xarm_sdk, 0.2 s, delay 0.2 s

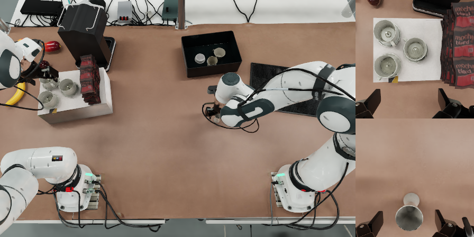R 310 -182 55, -2 0 -100, 9 -100 0, 83. L 348 588 345, 17 3 -98, 16 -99 0, 89. Camera -191 18 1187, 40 1 -92, 0 -100 -1
right.set_servo_cartesian([310.2, -181.7, 54.5, -179.9, 1.1, 5.2])
right.set_gripper_position(786)
left.set_servo_cartesian([347.7, 588.1, 344.9, 179.9, -10.0, 9.2])
left.set_gripper_position(849)

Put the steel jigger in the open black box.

right.set_servo_cartesian([314.6, -182.2, 50.2, -180.1, 0.3, 5.3])
right.set_gripper_position(774)
left.set_servo_cartesian([347.7, 588.0, 344.6, 179.9, -10.0, 9.1])
left.set_gripper_position(850)
